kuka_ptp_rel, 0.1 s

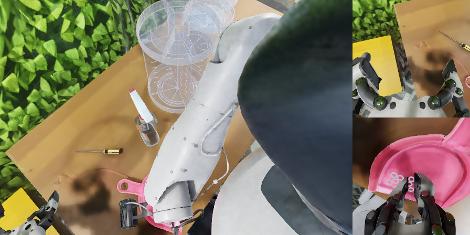R joints -141 107 152 -101 65 39 34, 222 127 14, 7 8 -99, 77 -64 0, 10. L joints 81 -54 -112 -124 37 -6 -76, 456 352 143, 77 -21 -60, -25 -97 1, 121. Camera 163 141 719, 28 -33 -90, -76 -65 0

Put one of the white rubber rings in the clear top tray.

R: PTP_REL {A1 1.31, A2 -0.65, A3 0.99, A4 -0.20, A5 0.14, A6 0.02, A7 1.25}
R: GRIP(4.9)
